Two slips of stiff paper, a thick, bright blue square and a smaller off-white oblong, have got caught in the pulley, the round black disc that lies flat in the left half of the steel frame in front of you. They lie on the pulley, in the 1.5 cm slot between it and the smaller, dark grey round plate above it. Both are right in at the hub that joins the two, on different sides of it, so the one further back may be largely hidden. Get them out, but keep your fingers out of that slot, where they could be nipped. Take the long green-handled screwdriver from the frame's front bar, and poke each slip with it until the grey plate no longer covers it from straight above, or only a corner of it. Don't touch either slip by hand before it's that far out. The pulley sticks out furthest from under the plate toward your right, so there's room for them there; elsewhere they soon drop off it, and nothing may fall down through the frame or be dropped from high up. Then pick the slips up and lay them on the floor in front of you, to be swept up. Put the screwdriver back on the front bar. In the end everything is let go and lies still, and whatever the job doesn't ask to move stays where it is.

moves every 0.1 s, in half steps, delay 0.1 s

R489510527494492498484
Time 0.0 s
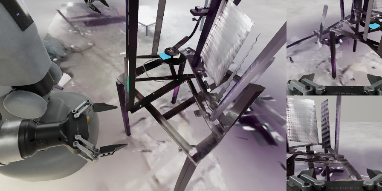C547 R489577299592526530531501405104e331585280 L444576492577559476469502405104e302542479

R479520554485484496484
R472526567484480495488e470452470
R472524567485480496480e474450465
R470530565484482498483
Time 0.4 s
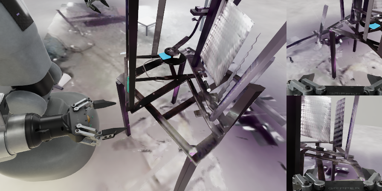C547 R486580309589525537541490409086e328580277 L444576492577559476469502405104e302542479

R472524567484482495489
R475524569485480496483
R476522570484478498485
R477520566484480498490
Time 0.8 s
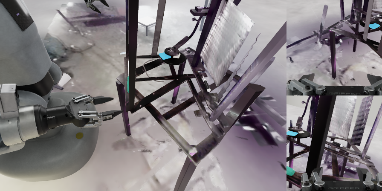C547 R481585322584528546552478417064e326574272 L444576492577559476469502405104e302542479

R480518568482478497493
R481518571480476497495
R487510553484482498500
R489510554483484499494
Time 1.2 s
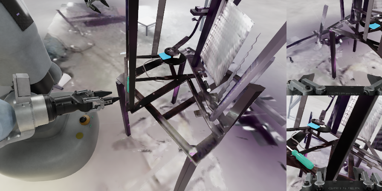C547 R477589336577533554563466430054e331570265 L444576492577559476469502405104e302542479

R489514564478480499495
R490506556484482498500
R491508554484482498494
R489514564478478499494
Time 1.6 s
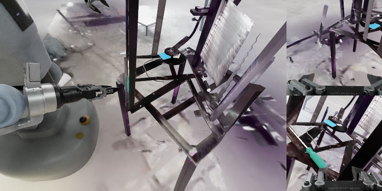C547 R475591347570541558571457444049e342569257 L444576492577559476469502405104e302542479

R490510553484482498500
R498512549483480499495
R503524555476476499500e624488464
R515524547473474499495e635488472
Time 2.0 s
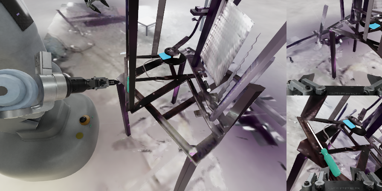C547 R474595359561549562578450462042e359568250 L444576492577559476469502405104e302542479

R516526535472474504500
R523522523473476502500
R524518518477480500500
R523516513482486501500
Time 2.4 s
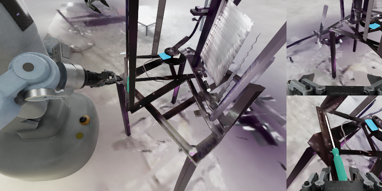C547 R476601367549563561584447488038e383567248 L444576492577559476469502405104e302542479

R514508508492492501500
R511506506493494502500
R507510508490492503500
R511508509490492500500
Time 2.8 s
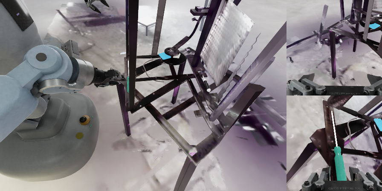C547 R479603369544568559585447498038e393569250 L444576492577559476469502405104e302542479

R510510507492492501500
R510510507492494501500
R511510506490494500500
R506506505494496501500
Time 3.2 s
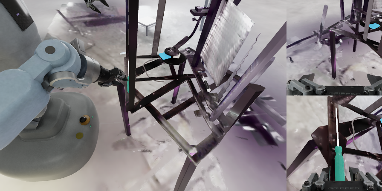C547 R480605370540572556585448507038e400569252 L444576492577559476469502405104e302542479

R503500502
hold
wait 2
R503506500499500502495
R507510498499500502495
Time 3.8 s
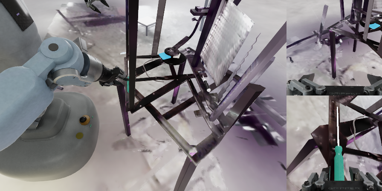C547 R481606371539573555585448508037e402569253 L444576492577559476469502405104e302542479

R507508498
R507510498
R507512498
R505510496498498499500
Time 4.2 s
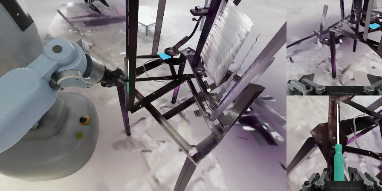C547 R482608370539574555585449509034e402570254 L444576492577559476469502405104e302542479

R506510499
R507512498e497516510
R507508498e494518511
R506508499
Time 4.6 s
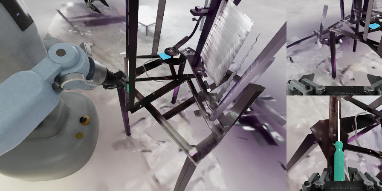C547 R483610370539574555585448510034e402571254 L444576492577559476469502405104e302542479

R508510499
R506510499
R506510499500500500495
R506512502500500500495
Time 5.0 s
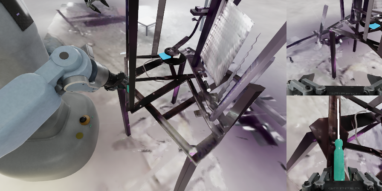C547 R485611370539574555585448510033e401573255 L444576492577559476469502405104e302542479

R504510501e497516510
R503508500e494518511
R503504500
R506506499
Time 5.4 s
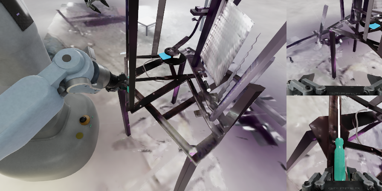C547 R485613370539574555585448510029e401575257 L444576492577559476469502405104e302542479

R506506499
R504506498500500500471
R501504498497502500472
R498502499497500500482
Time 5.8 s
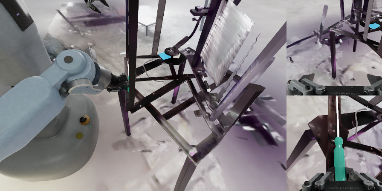C547 R486614370539574555585448510019e401575257 L444576492577559476469502405104e302542479

R498502499500500500482
R498502499500500500482e495506504
hold
hold
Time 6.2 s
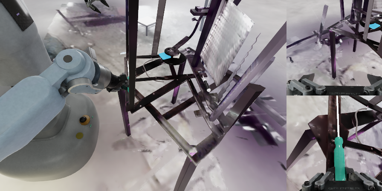C547 R486614370539574554585448510019e401576257 L444576492577559476469502405104e302542479

hold
hold
R494492501505502504490 L501502488498500499493
R489482501509502504490 L505502476494502498493
R489476501510504503490 L507502468492502497495e495468504
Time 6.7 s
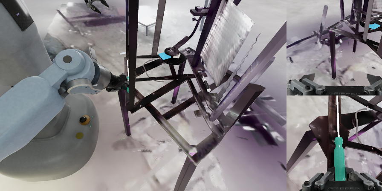C547 R485613370538574556586450508019e400576257 L444576491577558476469501405100e301542479

R493470502509504502490 L508504470494502498500e494454505
R490470503509504502490 L502512468494504501500
R493476502507502500490e485514506 L504506475
R498484503508502503490e484518511 L504504475494502498493e499472504
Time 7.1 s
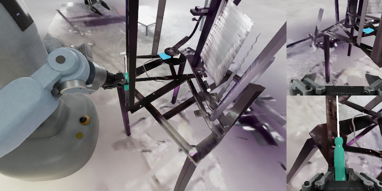C547 R482609370537572559588452503019e397576257 L445576486578556472468497405097e301537480

R500488507512504504490 L506502472493502500493e499466504
R502490504512504504490 L503510470493502502495
R500492503512504504490 L504506468494502498500
R503490502513506503490 L506504469492502497500
